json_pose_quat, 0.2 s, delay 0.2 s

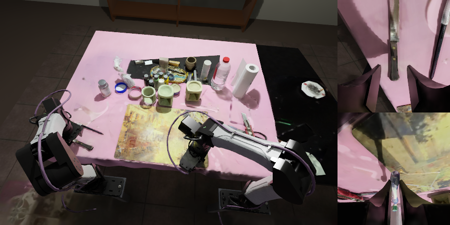R 198 -118 83, 5 -3 -100, 50 87 0, 12. L 180 470 59, 11 32 -94, 95 -33 -1, 43. Camera -101 20 845, 52 3 -85, 10 -99 2
{"right": {"position": [0.198, -0.118, 0.083], "rotation": [0.028, 0.258, 0.966, -0.008], "gripper": 0.012}, "left": {"position": [0.180, 0.470, 0.059], "rotation": [0.101, -0.803, -0.571, -0.138], "gripper": 0.043}}

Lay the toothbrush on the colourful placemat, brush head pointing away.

{"right": {"position": [0.178, -0.086, 0.066], "rotation": [0.034, 0.059, 0.998, -0.009], "gripper": 0.000}, "left": {"rotation": [0.102, -0.802, -0.572, -0.137], "gripper": 0.042}}
